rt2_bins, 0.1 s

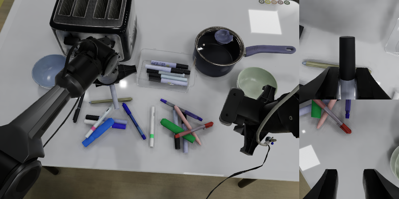R 294 -236 183, 24 5 -97, 90 -38 20, 26. L 439 113 116, 30 6 -95, 23 -97 1, 15. Camera 111 -14 692, 42 1 -91, 3 -100 0

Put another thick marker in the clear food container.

0 128 128 128 128 128 128 177 132 120 133 129 125 113 255
